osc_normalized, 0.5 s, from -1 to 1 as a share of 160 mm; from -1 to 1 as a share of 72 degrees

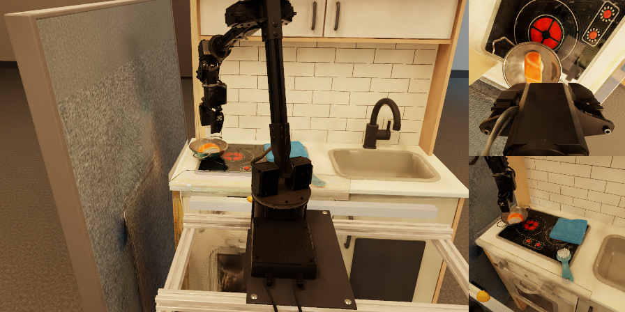R 311 151 99, 1 -1 -100, -88 -48 0, 50. Camera -596 49 414, 92 5 -40, 5 -100 1

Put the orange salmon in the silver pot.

done
